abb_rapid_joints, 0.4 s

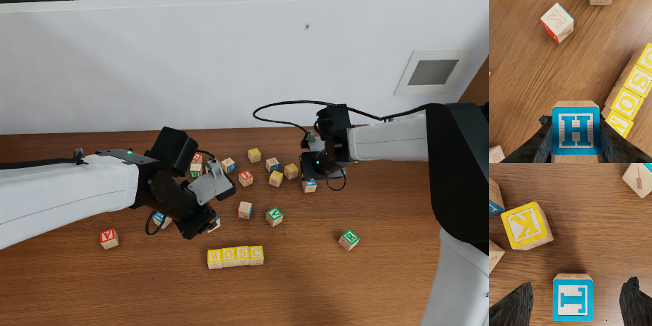R joints 5 113 70 -15 1 1, 471 -212 62, 53 3 -84, 5 -100 0, 51. L joints -25 91 57 -32 14 31, 309 60 94, 24 -38 -89, -85 -53 0, 30. Camera -6 4 569, 71 -5 -70, -6 -100 1
T_ROB_R: MoveAbsJ [4.7,112.7,70.1,-15.2,0.7,1.4], vmax, fine, tool0;
T_ROB_R: g_MoveTo 51.0;
T_ROB_L: MoveAbsJ [-25.0,91.5,57.1,-31.8,14.3,30.6], vmax, fine, tool0;
T_ROB_L: g_MoveTo 29.7;

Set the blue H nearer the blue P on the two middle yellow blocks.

T_ROB_R: g_MoveTo 52.1;
T_ROB_L: MoveAbsJ [-29.7,95.4,56.4,-32.7,23.5,51.7], vmax, fine, tool0;
T_ROB_L: g_MoveTo 19.2;
